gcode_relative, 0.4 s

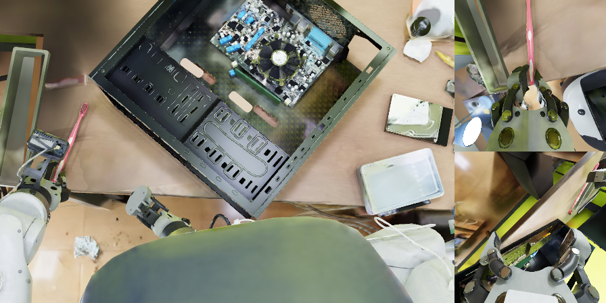R 284 120 46, 55 33 -77, 47 64 61, 121. L 379 318 30, 51 -8 -86, -46 -87 -19, 9. Camera 184 -6 1103, 18 -2 -98, -13 -99 0

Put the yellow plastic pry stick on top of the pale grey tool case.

T2 G91 G1 X-1.0 Y1.6 Z3.6 A3.8 B-1.9 C-11.4 S0.0
